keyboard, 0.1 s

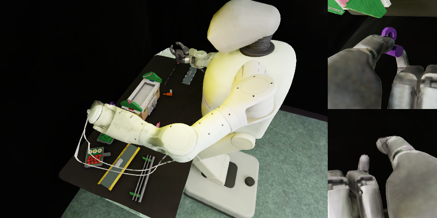R 74 620 1130, -55 -63 55, 82 -52 22, 23, tips -31 -81 198, -27 -108 197, -15 -76 100, 4 -80 92, 22 -87 79. L -278 660 578, 27 73 63, -96 14 26, 12, tips -30 94 190, -30 113 190, -12 79 98, 5 80 91, 24 86 80. Camera 863, 0 76 65, 100 0 0

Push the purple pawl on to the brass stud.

R> z2 L> x12
